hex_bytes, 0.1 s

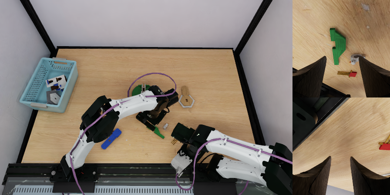R 231 914 252, 4 100 0, -72 3 70, 35. L 51 912 376, -13 99 9, 60 0 80, 60. Camera 963, 1 87 50, 100 -1 0

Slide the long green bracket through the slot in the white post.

8008008008008008009A880080080080080080052C
